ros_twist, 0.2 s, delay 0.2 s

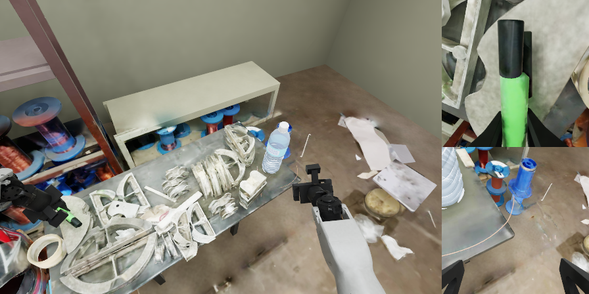R 593 -292 68, 79 -10 -60, 2 -98 19, 89. L 472 567 91, 10 -16 -98, -82 54 -17, 21. Base. Camera 156 60 794, 65 -2 -76, -1 -100 2

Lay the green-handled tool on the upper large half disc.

right_twist: {linear: {x: 0.000, y: 0.000, z: 0.000}, angular: {x: 0.00, y: 0.00, z: 0.00}}
right_gripper: {position: 0.089}
left_twist: {linear: {x: -0.003, y: 0.001, z: -0.015}, angular: {x: 0.00, y: 0.00, z: 0.00}}
left_gripper: {position: 0.000}
cmd_vel: {linear: {x: 0.000, y: 0.000}, angular: {z: 0.00}}
